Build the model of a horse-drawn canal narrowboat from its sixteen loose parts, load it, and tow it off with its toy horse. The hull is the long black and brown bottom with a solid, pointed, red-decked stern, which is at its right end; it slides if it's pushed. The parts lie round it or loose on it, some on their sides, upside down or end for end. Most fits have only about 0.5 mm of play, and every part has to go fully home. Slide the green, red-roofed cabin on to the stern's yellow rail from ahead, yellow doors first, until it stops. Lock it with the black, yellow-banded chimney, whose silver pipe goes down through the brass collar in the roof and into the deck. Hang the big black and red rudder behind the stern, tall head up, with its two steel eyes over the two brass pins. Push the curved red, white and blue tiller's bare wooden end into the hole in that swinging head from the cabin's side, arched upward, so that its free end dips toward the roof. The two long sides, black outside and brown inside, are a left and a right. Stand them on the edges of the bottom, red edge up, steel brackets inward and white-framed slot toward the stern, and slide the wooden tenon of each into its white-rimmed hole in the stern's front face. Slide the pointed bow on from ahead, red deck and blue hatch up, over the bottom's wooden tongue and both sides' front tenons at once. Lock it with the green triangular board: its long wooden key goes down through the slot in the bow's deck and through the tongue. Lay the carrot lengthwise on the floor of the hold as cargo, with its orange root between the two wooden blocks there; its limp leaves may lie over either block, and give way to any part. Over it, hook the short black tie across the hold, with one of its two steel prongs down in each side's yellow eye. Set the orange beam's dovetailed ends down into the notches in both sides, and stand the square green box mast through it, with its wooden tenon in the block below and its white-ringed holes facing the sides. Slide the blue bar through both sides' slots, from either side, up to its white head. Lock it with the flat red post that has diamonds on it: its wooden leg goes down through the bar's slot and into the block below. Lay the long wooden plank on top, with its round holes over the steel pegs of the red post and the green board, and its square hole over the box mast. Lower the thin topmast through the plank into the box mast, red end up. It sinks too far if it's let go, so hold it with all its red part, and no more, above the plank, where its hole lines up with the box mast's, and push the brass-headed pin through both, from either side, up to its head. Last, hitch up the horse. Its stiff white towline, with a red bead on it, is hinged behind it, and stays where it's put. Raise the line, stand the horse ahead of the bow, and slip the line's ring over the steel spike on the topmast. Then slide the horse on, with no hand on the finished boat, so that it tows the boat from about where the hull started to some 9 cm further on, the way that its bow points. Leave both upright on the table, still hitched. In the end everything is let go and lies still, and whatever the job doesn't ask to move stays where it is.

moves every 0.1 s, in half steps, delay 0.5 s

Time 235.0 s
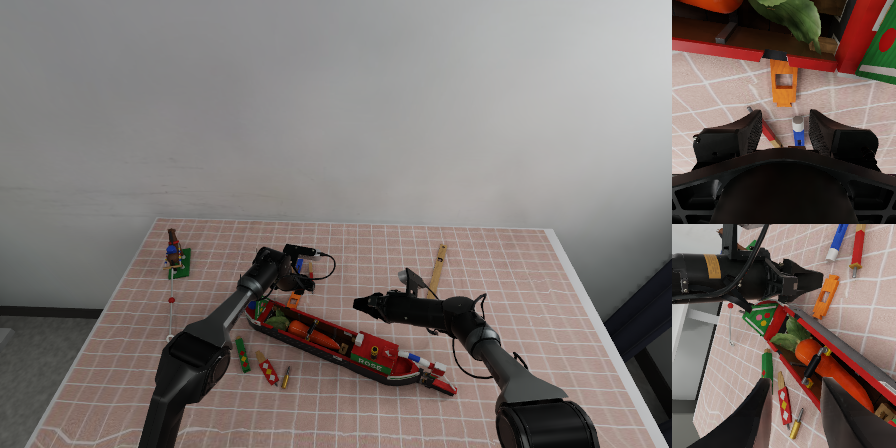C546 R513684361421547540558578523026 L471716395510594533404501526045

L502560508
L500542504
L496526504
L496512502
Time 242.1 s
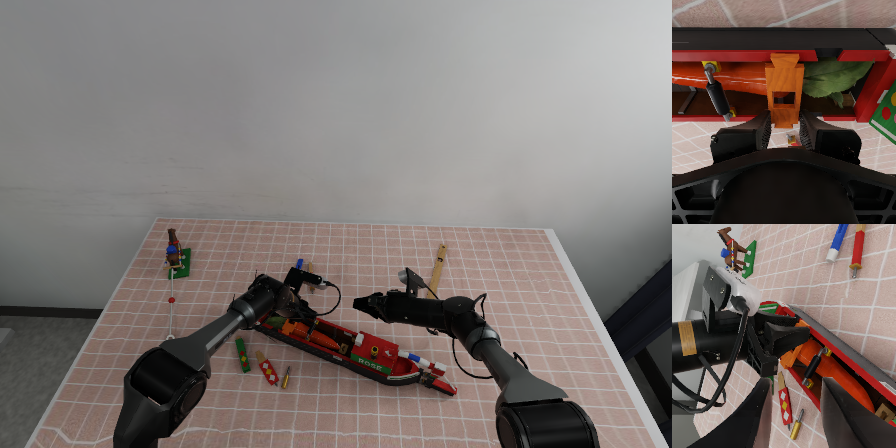C546 R513684361421547540558578523026 L475713374514593534408500540028

L500496500
L496492490
L491488482504500498500
L489488477506500496500
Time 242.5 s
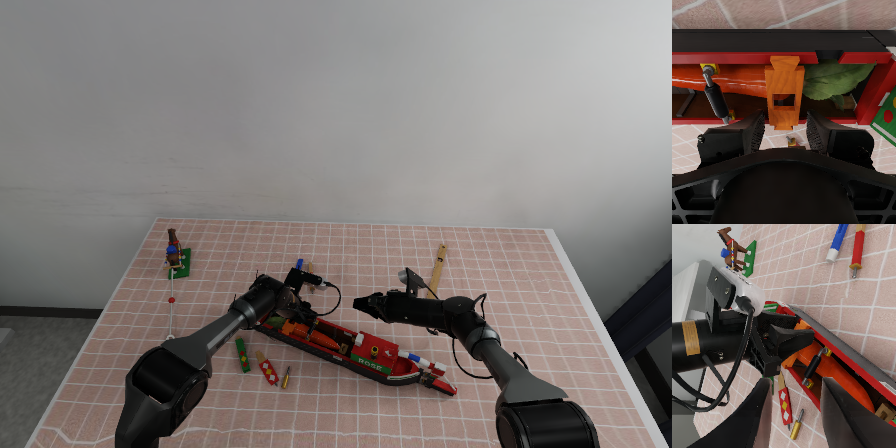C546 R513684361421547540558578523026 L475714374514593533408500540041

L491488478508500496500
L493490480508500496500
L495492484506500496500
L497494486506500496500
L497496488506500496500
L497496488506500496500
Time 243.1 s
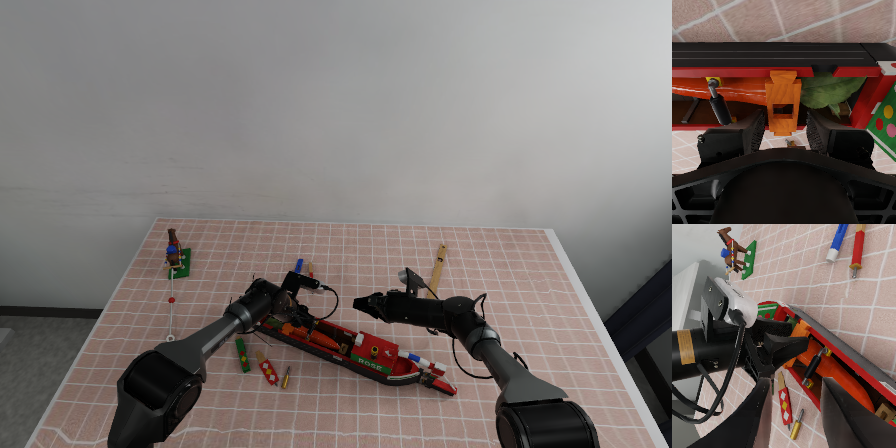C546 R513684361421547540558578523026 L473714371514593534408500540041

L500498492
L502500496
hold
L504496500
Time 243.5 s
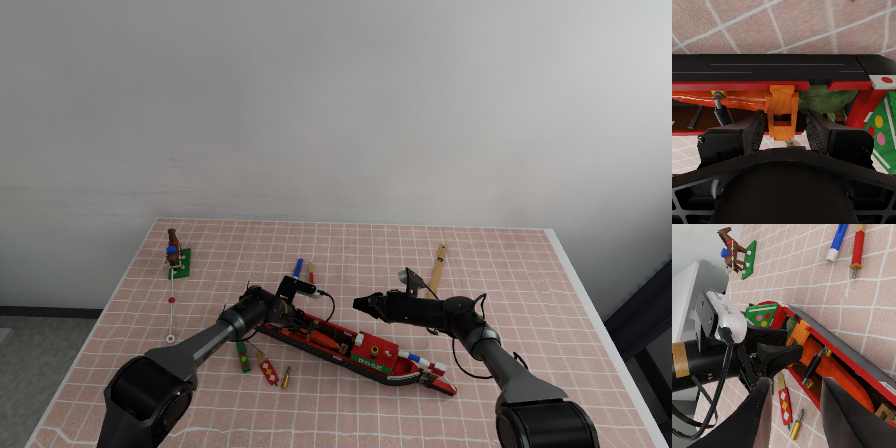C546 R513684361421547540558578523026 L472713368515592536408500540041

L504496500
L504496500
L502496500
hold
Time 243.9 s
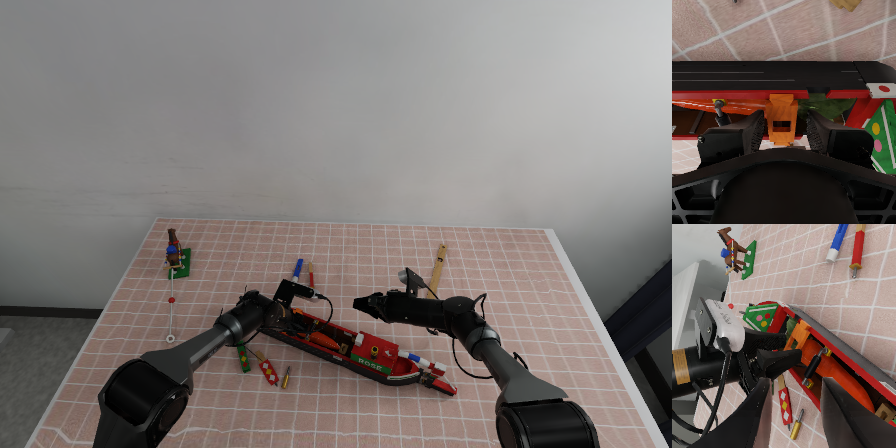C546 R513684361421547540558578523026 L471714367516591537408500540041

hold
hold
hold
hold
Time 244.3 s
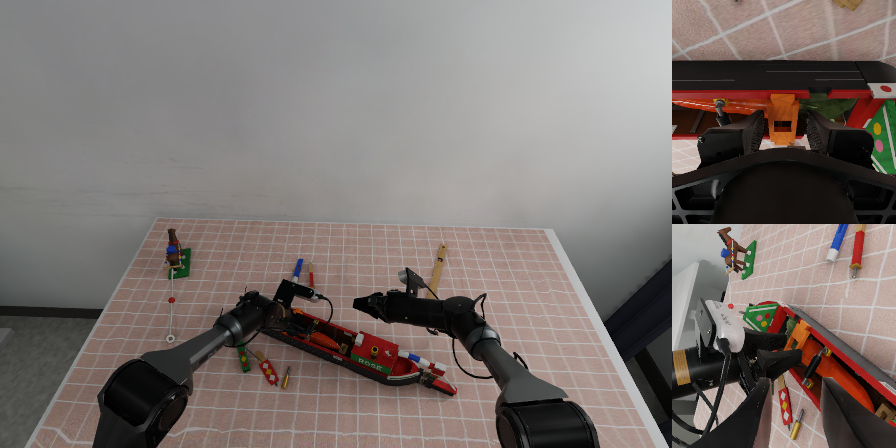C546 R513684361421547540558578523026 L471714367517591538408500540041

L500500500498500500460
L500500500498500500460
L500500500498500500473
L500500500498500500473
L498500500500500502473
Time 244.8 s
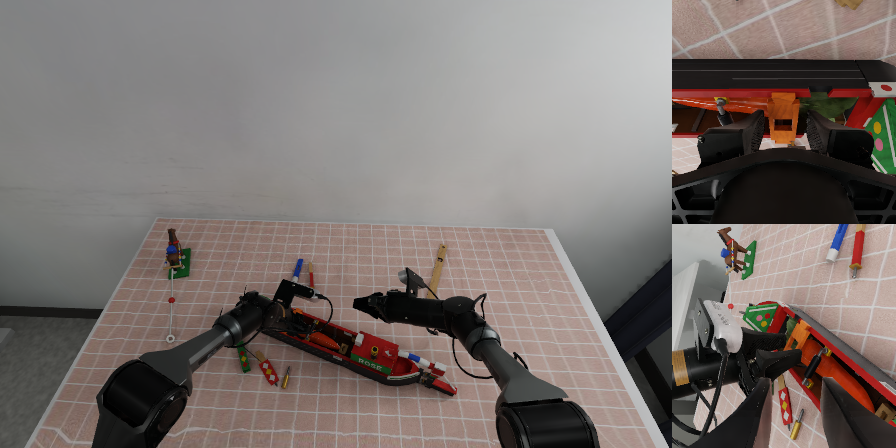C546 R513684361421547540558578523026 L471714367517591538408500540041

L494494502
L492486504
L482488509
L477490511
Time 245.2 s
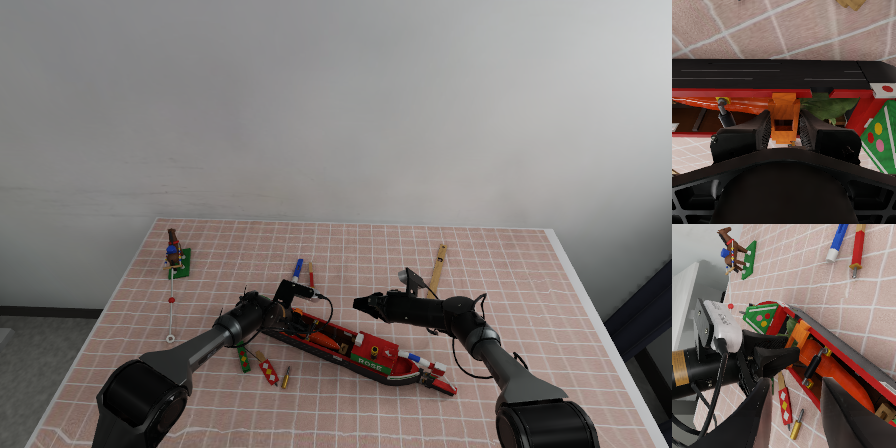C546 R513684361421547540558578523026 L472714367517591538408501540027

L473494513
L477496511500498498490
L480496509
L482496507
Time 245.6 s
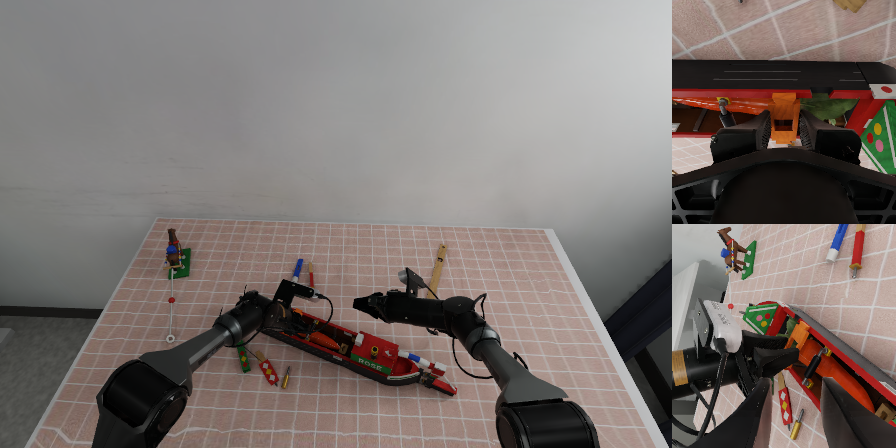C546 R513684361421547540558578523026 L471713367517591537408501540027

L482496507
L482498507
L484498507
L490498504
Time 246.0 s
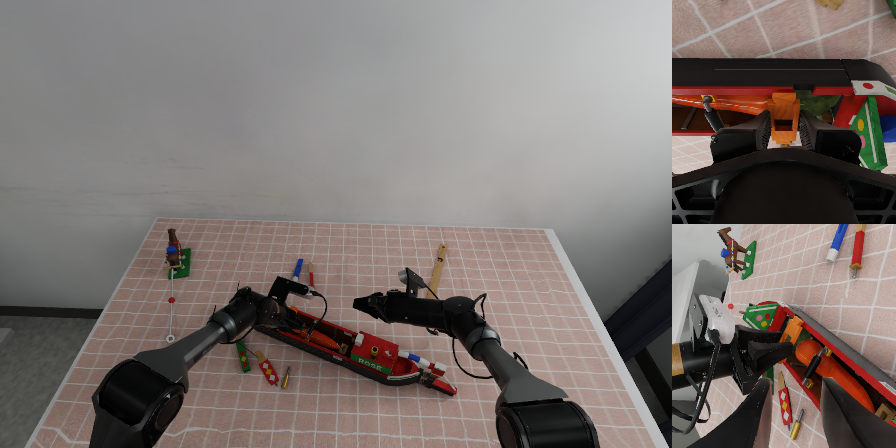C546 R513684361421547540558578523026 L468713368517591537408501540027

L494498502
L496498500
hold
hold
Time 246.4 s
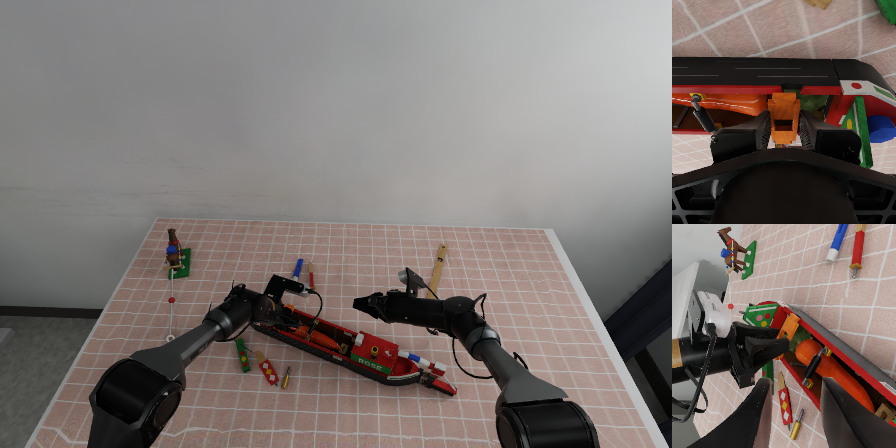C546 R513684361421547540558578523026 L465713369517591537408501540027

hold
hold
hold
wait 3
L500504498502500502490
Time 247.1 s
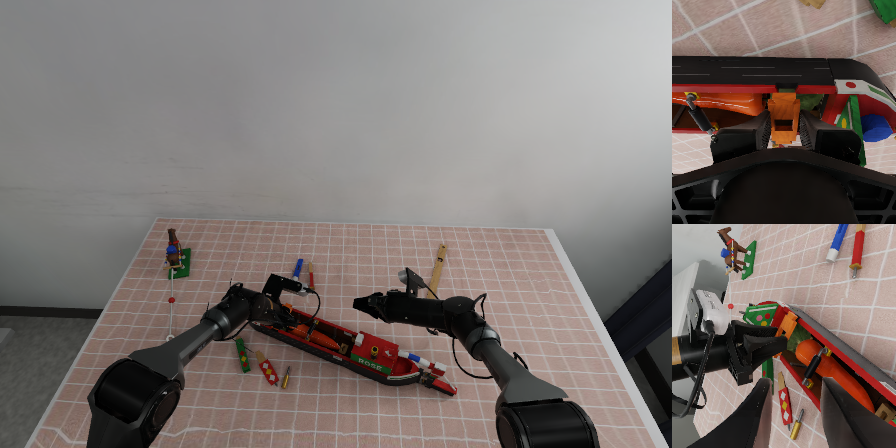C546 R513684361421547540558578523026 L465712370518591537408502540027

L500508498
L500512498
L500512502502502502490
L500510502
L500508502
L500512502
L500516500
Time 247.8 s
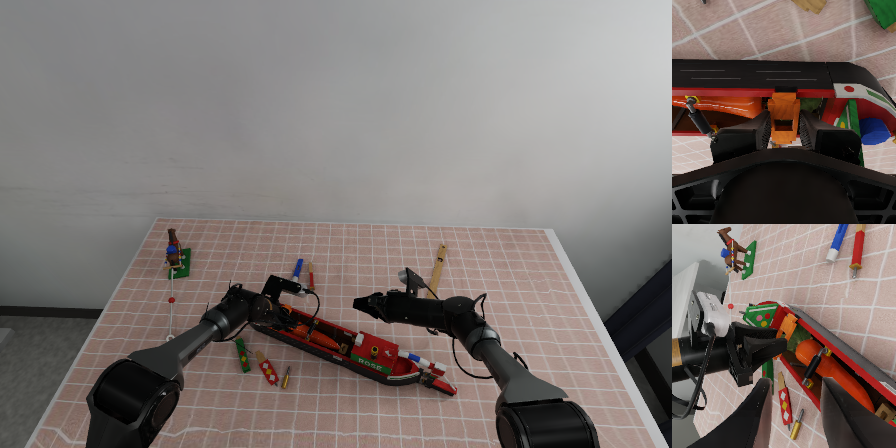C546 R513684361421547540558578523026 L464713369517591537408501539027

L500516500
L500514500
L500514498
L500514498
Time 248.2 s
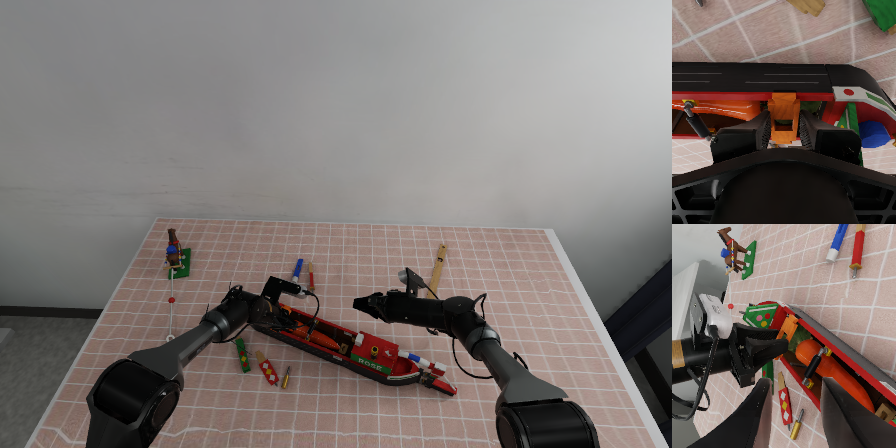C546 R513684361421547540558578523026 L464714369517591537408501539027

L500514498
L500514498
L500514498
L500514498
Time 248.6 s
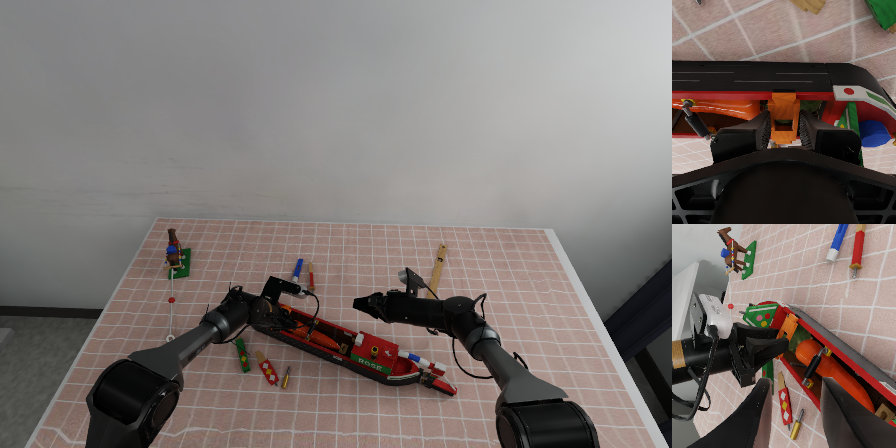C546 R513684361421547540558578523026 L464714369517591538408501539027

L500512498
L500512496
L500504496
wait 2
L498496500500500500516
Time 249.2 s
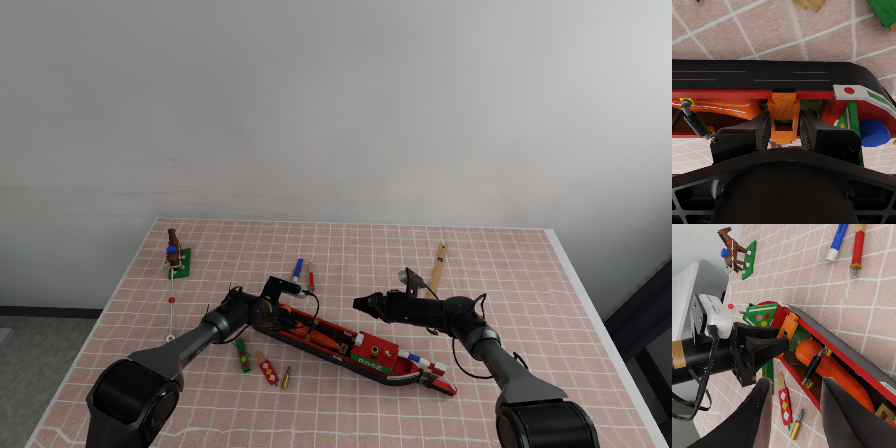C546 R513684361421547540558578523026 L464714370517590539408501539027

L496494504502500500516
L492472498502500500513
L492446494
L492422490
L494404490506498496500
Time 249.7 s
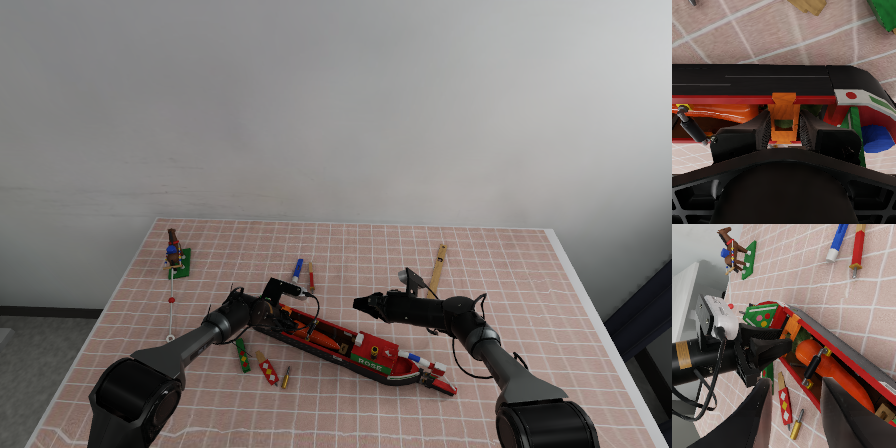C546 R513684361421547540558578523026 L464715370517591539408500540028

R468506492496488492500 L492390502510496496500
R435512481491476482500 L489384511512496493500
R406530471487468471507 L469378516520490491500
R394552463482464461507 L451378516523486489500
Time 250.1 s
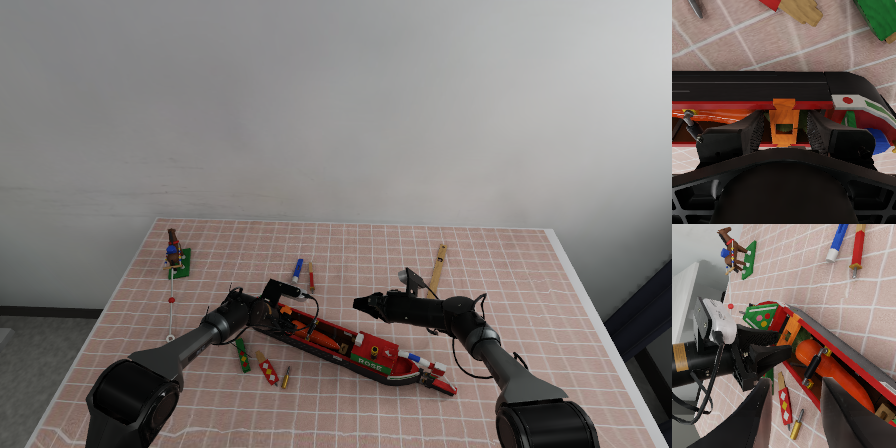C546 R513684361421547540558578523026 L463714367516592536408500540042

R388568461482468451507 L431370513529480489500
R388578459483472445505 L416364508531478488500
R390584461491480438506 L404364493533476488500
R392588463497486436500 L395368479532474490500
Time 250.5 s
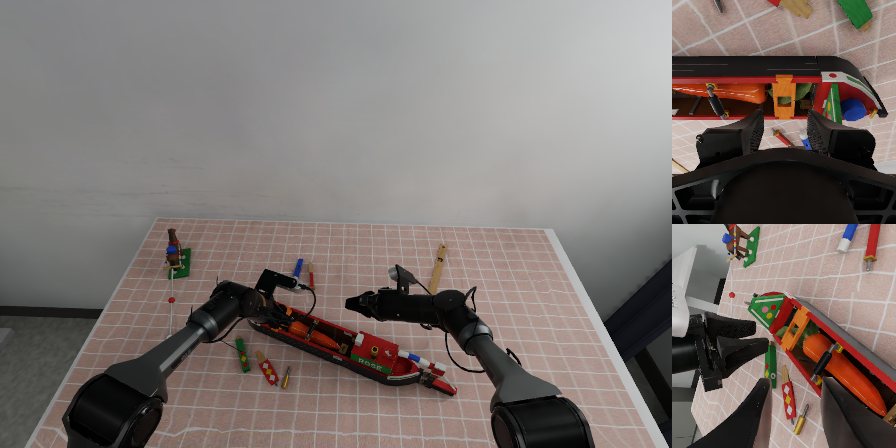C546 R506683359421551533560576527028 L462700366517591538408500540042

R392586469511496437505 L388382459530472493500
R392582471519502439500 L385396446528470493500
R393572473534510448500 L384424424524468495500
R390562471542514456500 L385444410520468495500
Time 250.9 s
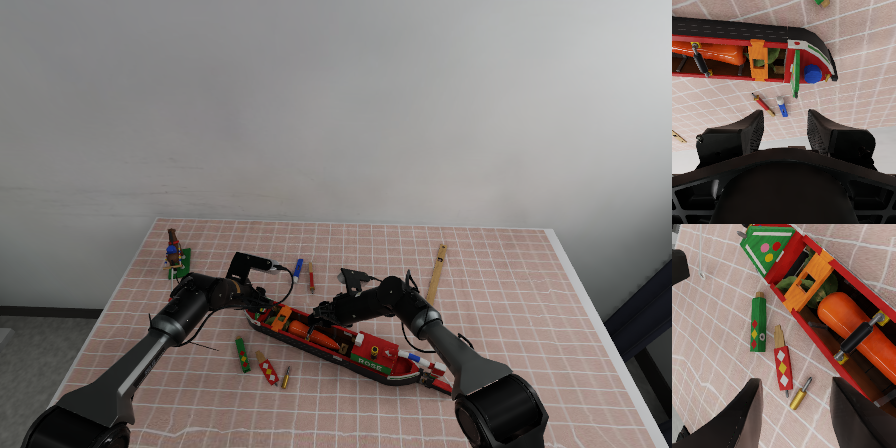C546 R486692353432572514572560535037 L450682367517584551405500531042

R400546471544514468500 L397478393512468497500
R408534470545514478500 L408502384508468498500
R439536485533512488500 L428526389504472498500
R464542502522508493500 L443538399502474498500
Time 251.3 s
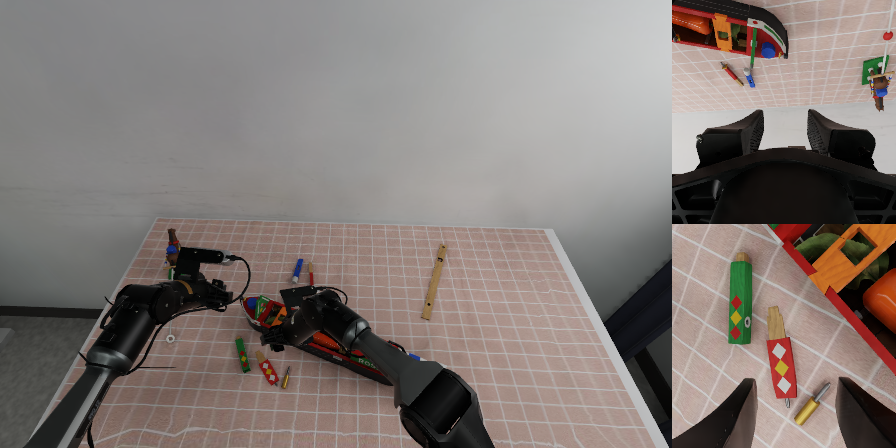C546 R465705346460590516585531543043 L432665360509575565401500515042

R489534515510506496500 L465550430502482498500
R499520516506504498500 L480558455502488498500
R501508512 L491534482506494498500
R500502510 L496502498510496498500
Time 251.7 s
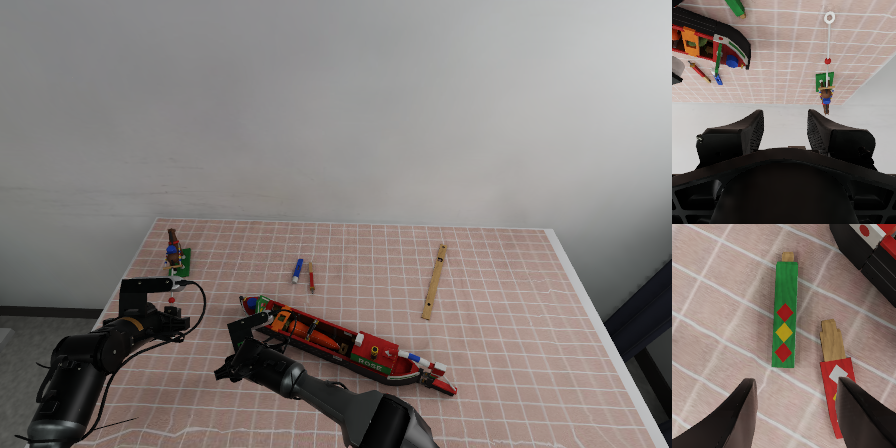C546 R447712339476589539590505544043 L414664342497572569400500496042

R500502510 L496480506512498499500
R500502508 L498476508512498499500
R502504506 L498478508510498500500
R500504504 L498478508510498500500
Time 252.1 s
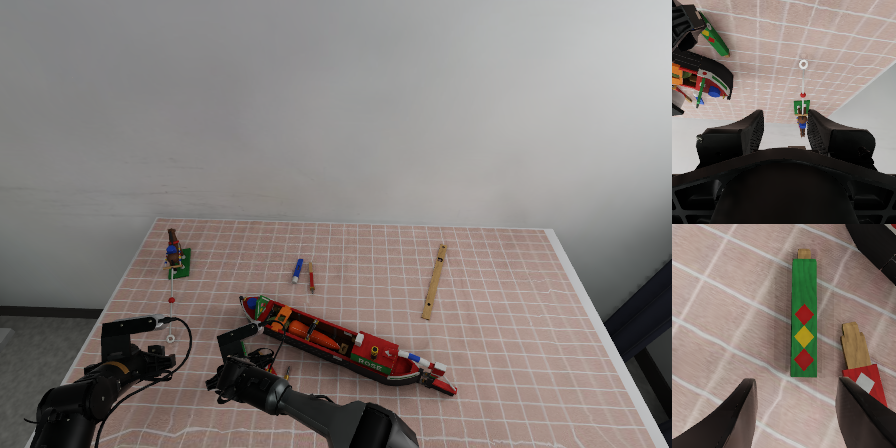C546 R444717339480587544591500542043 L408676329491576565401500487042

R500504504 L498482506508498500500
R502504502 L498486506506498500500
L500490504
L500492502
